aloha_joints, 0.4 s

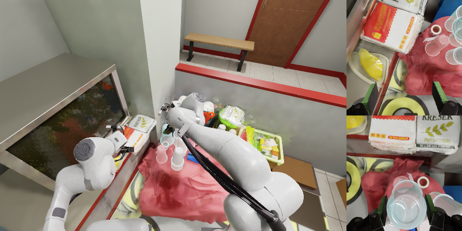R joints 46 -1 -21 -113 29 128 -66, 535 87 372, 12 49 -86, 97 -22 0, 64. L joints 5 -63 6 -159 0 126 9, 354 308 404, 51 -1 -86, 3 -100 2, 88. Camera -47 26 1111, 69 2 -73, 4 -100 1
[0.094, -1.097, 0.098, -2.778, -0.003, 2.200, 0.149, 1.00, 0.800, -0.022, -0.363, -1.978, 0.502, 2.233, -1.147, 0.73]

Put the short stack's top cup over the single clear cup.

[0.094, -1.097, 0.098, -2.778, -0.003, 2.200, 0.149, 1.00, 0.845, 0.048, -0.304, -2.020, 0.489, 2.366, -1.050, 0.69]
